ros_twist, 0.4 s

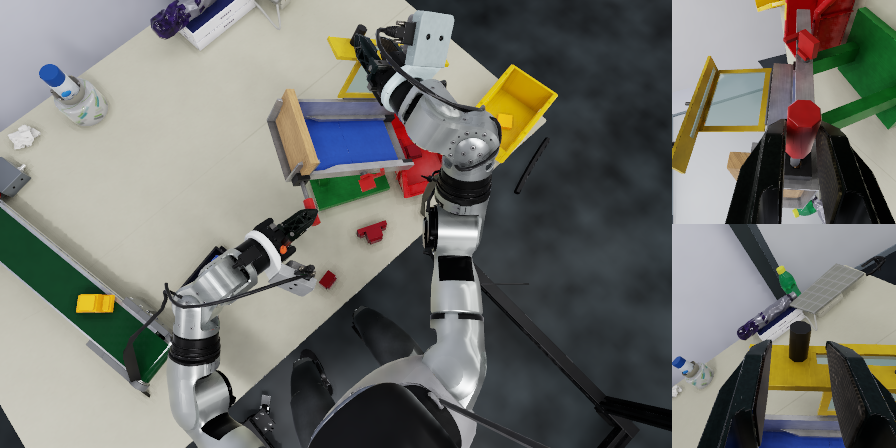R 413 -298 353, 95 -22 -20, -29 -84 -45, 31. L 303 -108 211, 12 -90 -41, 13 43 -89, 16. Camera 136 -33 823, 21 -16 -96, -60 -80 0

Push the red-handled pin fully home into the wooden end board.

right_twist: {linear: {x: 0.000, y: 0.000, z: 0.000}, angular: {x: 0.00, y: 0.00, z: 0.00}}
right_gripper: {position: 0.032}
left_twist: {linear: {x: 0.025, y: -0.010, z: -0.001}, angular: {x: 0.00, y: 0.00, z: 0.00}}
left_gripper: {position: 0.000}
